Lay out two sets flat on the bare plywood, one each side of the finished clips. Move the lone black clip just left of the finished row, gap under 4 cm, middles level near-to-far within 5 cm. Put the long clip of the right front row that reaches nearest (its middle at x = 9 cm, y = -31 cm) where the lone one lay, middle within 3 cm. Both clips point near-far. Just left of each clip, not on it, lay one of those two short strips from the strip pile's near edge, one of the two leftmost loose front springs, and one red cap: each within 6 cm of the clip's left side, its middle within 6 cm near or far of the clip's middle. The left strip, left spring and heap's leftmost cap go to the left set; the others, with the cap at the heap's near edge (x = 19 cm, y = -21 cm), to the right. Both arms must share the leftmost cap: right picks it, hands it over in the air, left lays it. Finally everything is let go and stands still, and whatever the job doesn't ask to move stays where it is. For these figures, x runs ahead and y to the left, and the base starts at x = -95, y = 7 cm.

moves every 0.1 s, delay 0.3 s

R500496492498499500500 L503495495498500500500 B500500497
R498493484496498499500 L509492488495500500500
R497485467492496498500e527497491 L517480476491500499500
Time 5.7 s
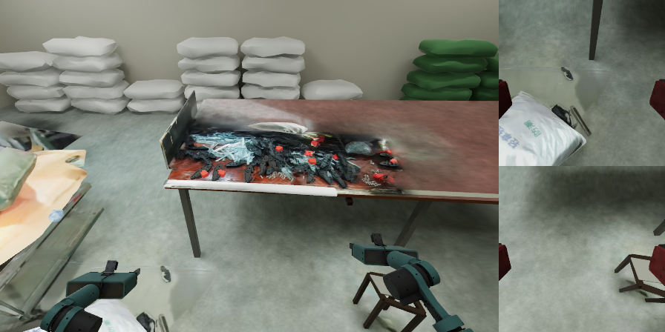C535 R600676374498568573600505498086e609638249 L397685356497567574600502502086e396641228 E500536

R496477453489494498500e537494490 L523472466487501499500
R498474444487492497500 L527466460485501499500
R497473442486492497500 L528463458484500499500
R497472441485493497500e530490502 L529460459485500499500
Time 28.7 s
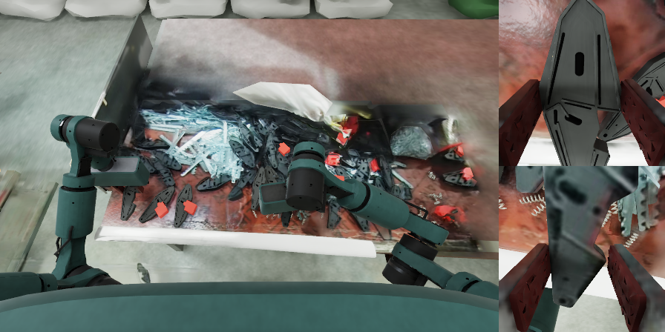C560 R524654302500600499599500514033e583616277 L417659321500600501600500501045e418628259 E500560

R453502503500503500490 L499513499
R471515502 L500506500
R484528500501501500490
R494530500
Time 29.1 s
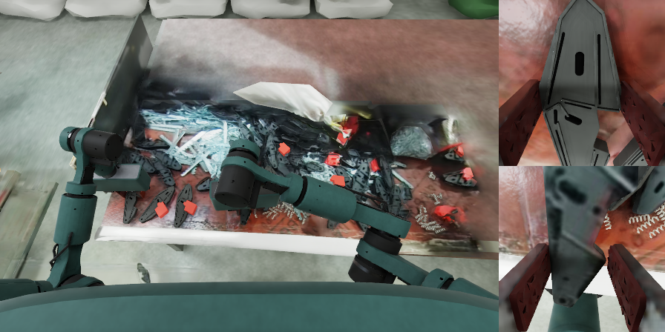C560 R498655304500600499600500507033e563607277 L415668321500600501600500501045e416630255 E500560

R498526499
R500518499
R501512500
R500506501
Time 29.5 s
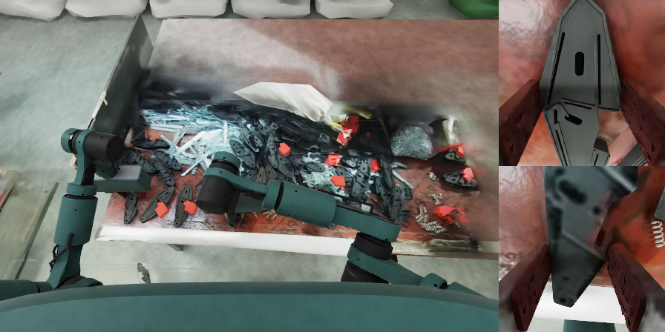C560 R492665304500600500600500505033e558605275 L415669322500600501600500501045e415630255 E500560

R500502500e497502496
hold
hold
hold
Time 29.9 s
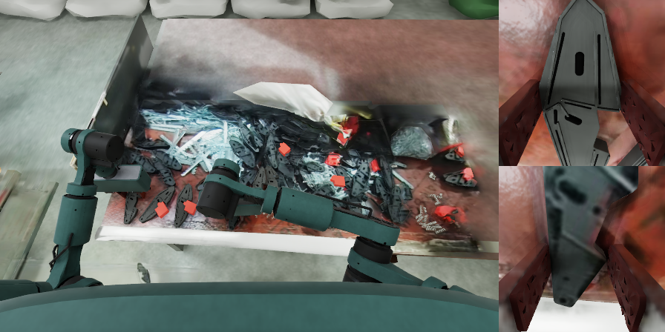C560 R492669304500600500600500505033e557606273 L415669322500600501600500501045e415630255 E500560

hold
R500500500500500500514 L500500500500500500514
R500500500500500500509 L500500500500500500512
R500494499499500500505 L500493499500500500507
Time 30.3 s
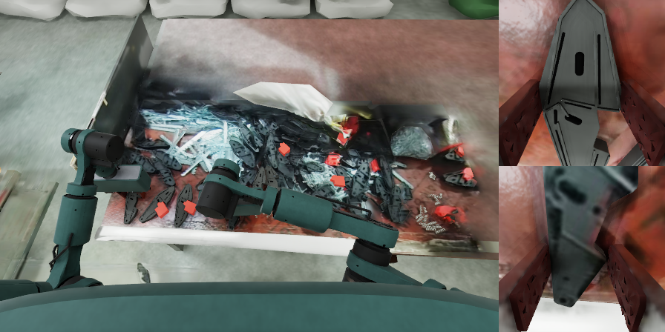C560 R492669304500600500600500505033e557606273 L415669322500600501600500501045e415630255 E500560

R500487500 L500486500
R500472501 L507477499500499500500
R500459500 L514471498500498500500
R508462503501507501500 L531481496501495500460
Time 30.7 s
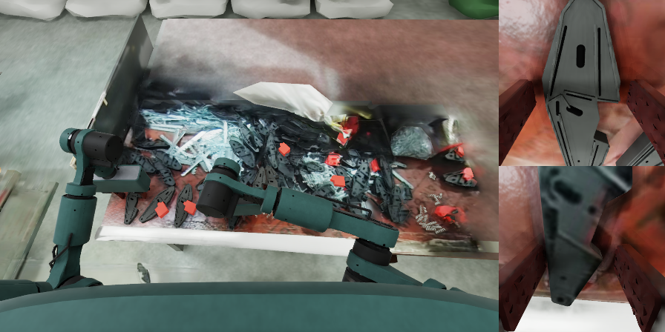C560 R492668304500600499600500505042e557606273 L414668321500600501600500501056e416630255 E500560

R517470506502513501500 L546492493501493500460
R535483511503523501500 L560498489500493500472
R549494516503533501500 L566500488500491500490
R560500519503539501500 L568500488500491499500
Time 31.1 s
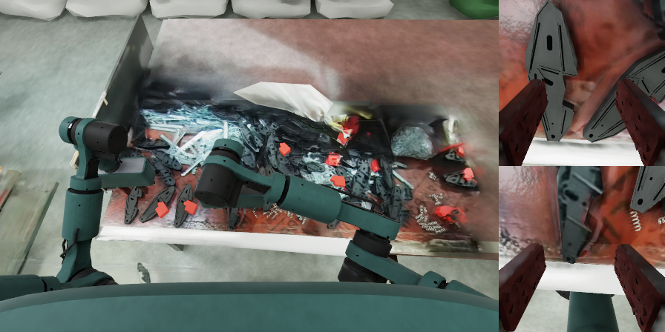C560 R494653305499600500600501499042e558605276 L424658320499600502600500507032e423627257 E500560

R563501519504542502500e530527484 L568500488499491499500
R565501519504543502500e527524482 L569500488499491500500
R565501519504543502500 L569500488500491500500
R538501511502524501500e514510492 L539500493500495499500e516492495
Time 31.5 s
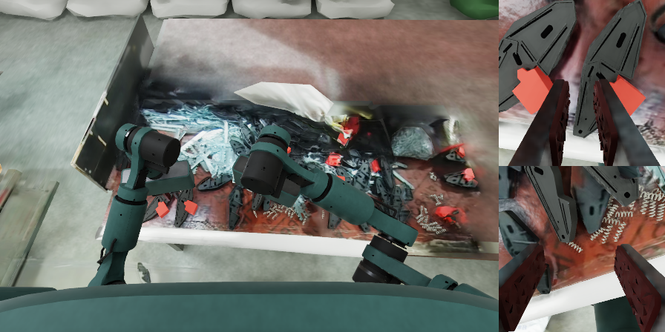C560 R515650312499600506586504450042e570613274 L451659316500600502598500520014e440624252 E500560

R538501510502524501500 L539500493500495499500
R527500508502518501500e509505496 L528500495500496501500e508495500
R511501503500505500500e504501500 L511499497e497501505
Re499499501 Le490506506
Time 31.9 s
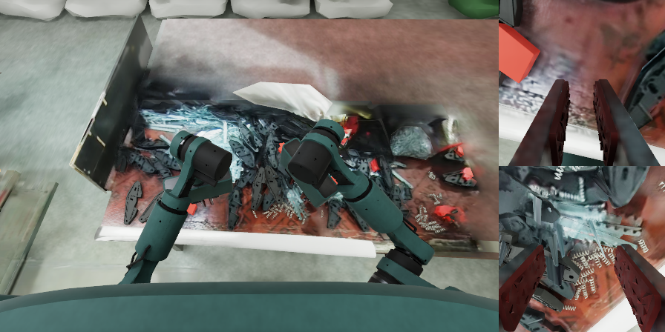C560 R537650319501599511550509414042e579620269 L475659312500600501595500532014e452619249 E500560

R527500508502519500500 L528500496500496500500
R527499508502519500500e509504497 L528500496500496500500e508494502
R511500502500505500500e504501500 L511498499e497501506
Re500500500 Le490505507
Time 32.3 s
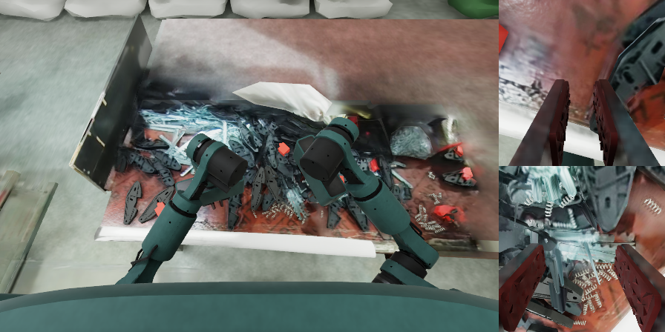C560 R544650321502599512535511407042e581622268 L481659310499600501594501535014e452618250 E500560

R523500507502516501500 L524500496501496500500
R522500507502516501500e507503498 L524500496501497500500e507494503
R508500502500505500500e503501500 L510498498e497500507
Re500500501 Le492503509
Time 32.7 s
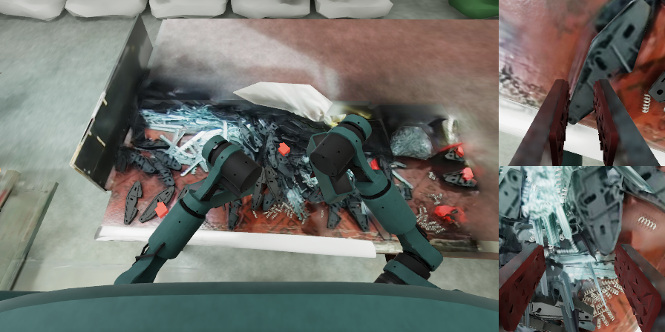C560 R550650323503599513521512403042e583622267 L488659310499600501592500538014e453617252 E500560

R523500507501515501500 L524500496500496500500
R523500507502515501500e506502498 L524501496500496500500e509491505
R523502507501513500500 L523504497500499499500
R513502504500508500500e504501499 L513505499e501497506
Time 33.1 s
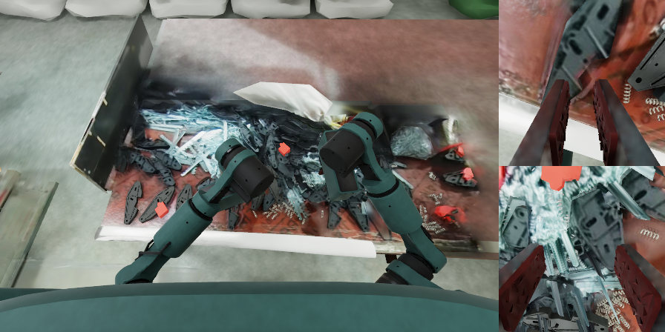C560 R556650325504599514507513401042e585623267 L495659308500600501591500541014e453616254 E500560

R505501501e502501499 L505500499e496500508
R514502504501508500500 L513505498500498500500
R517505505501508500500 L517509498
R509504502e505502498 L509504499e502497504
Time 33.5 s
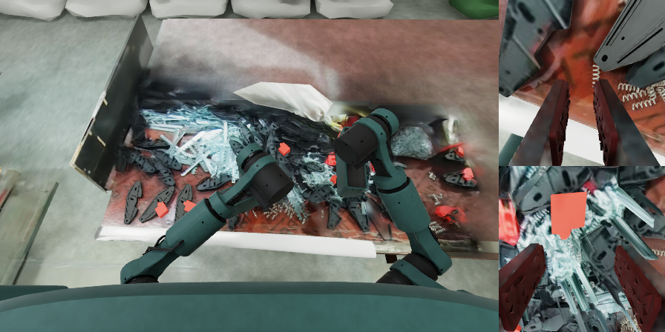C560 R564650327506599514491514401042e587624266 L503660307501600501590499543014e456613256 E500560

R505504501 L505504499
R503503501 L504503500
hold
hold
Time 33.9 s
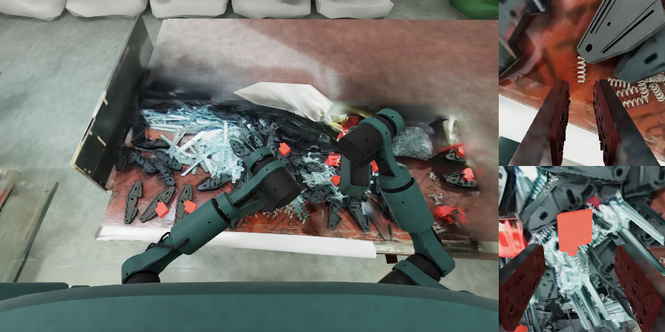C560 R568652329507599515484516403042e589624266 L507663306500600501590499544014e456612257 E500560

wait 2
R502507502500501500500 L500505500
R503514503 L499511500
R504519503 L499515499500501501500
R505521504500501501500 L499516499
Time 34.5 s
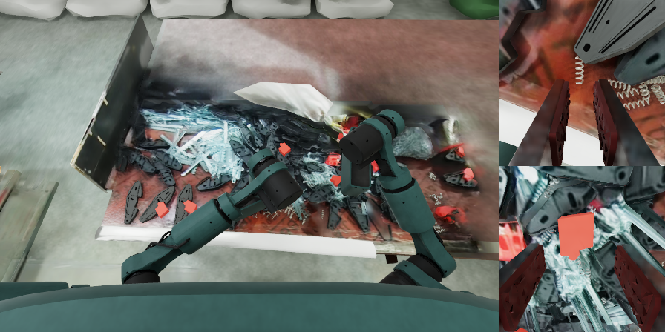C560 R568653329507599515484516403042e590625265 L508664306500600501590499544014e456612258 E500560

R504517503 L500512500
R502512502 L500508500
R500506501500500499471 L500504500500500500487
R500502500500500499471 L500501500500500500487
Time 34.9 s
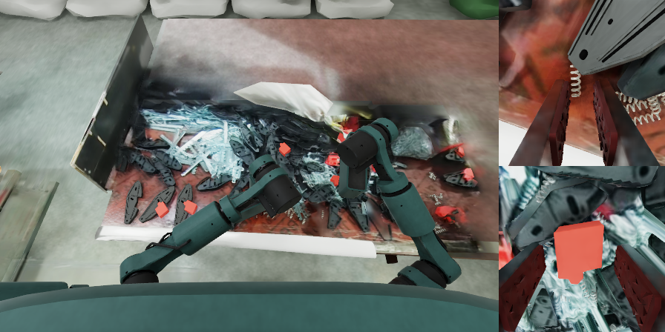C560 R570660331507599515482516403042e592626263 L508669307500600501590500544014e455613258 E500560

R500500500500500500484
R500500500500500500484
R500500500500500500484 Le503500495
Le503500495
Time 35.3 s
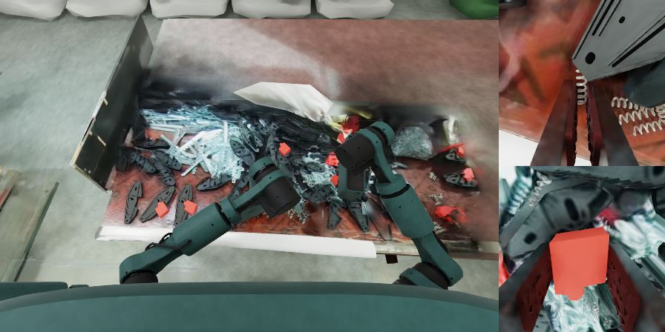C560 R570663331507599514482515403029e592627262 L508670307499600501590500544005e455613257 E500560

hold
hold
hold
R500493500 L500493500
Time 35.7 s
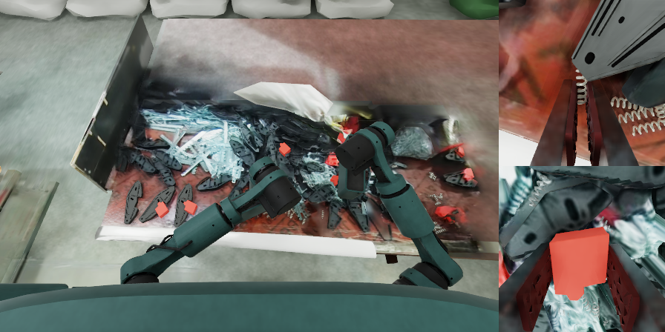C560 R570663331507599514482515403029e592626262 L508670307500600501590500544005e456613256 E500560

R500486500 L500486500
R493478498 L492478501
R487472496 L486472502
R470481492499498502490 L468482504500502500497
R456492488498497502490 L452493506500503500497
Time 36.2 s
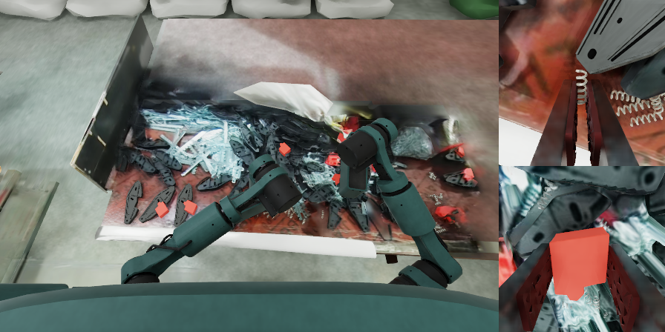C560 R570659331508599514482515403029e591626264 L507666307500600501590500544005e456613256 E500560

R444497484497497502490 L439499506500503500497
R438499482497496502490 L434500507500503500497
R434500480497495502490 L430502507500503501497e466520496
R434500480497496502490e457488489 L430501508500503501497e466517497
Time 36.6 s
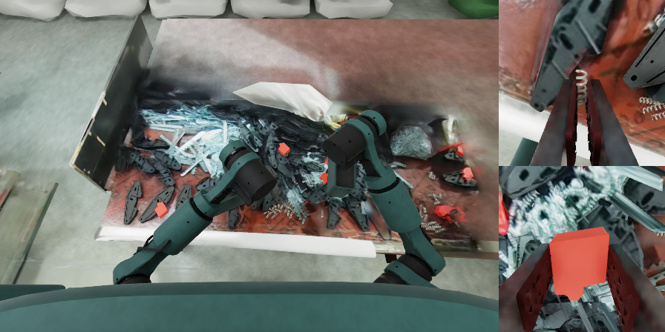C560 R556652327505599512485513402029e582623266 L492659309500600502591499541005e449618256 E500560

R435499481497496503490e457485488 L430501507500502500497
R434499480497496503490 L431501508500503500497
R434499480497496502490 L431500508500503501497
R434499481497496502490 L431500508500503501497
